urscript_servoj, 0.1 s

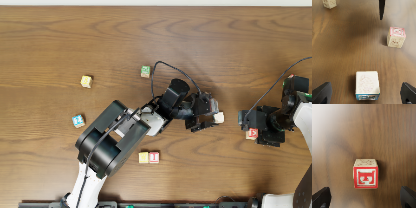R joints -14 91 52 -52 -10 -98, 246 -284 64, 1 17 -99, 99 -12 -1, 69. L joints -41 124 58 32 42 25, 303 -149 55, 4 -91 -42, -100 -5 1, 70. Camera 38 36 920, 33 0 -95, 0 -100 0
servoj([-0.2425, 1.5932, 0.9044, -0.9145, -0.1731, -1.7062]) # right
rq_move(57) # right
servoj([-0.7127, 2.1650, 1.0125, 0.5547, 0.7372, 0.4327]) # left
rq_move(56) # left

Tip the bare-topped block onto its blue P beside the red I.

rq_move(54) # right
servoj([-0.7441, 2.2239, 1.0284, 0.6112, 0.6902, 0.3901]) # left
rq_move(55) # left
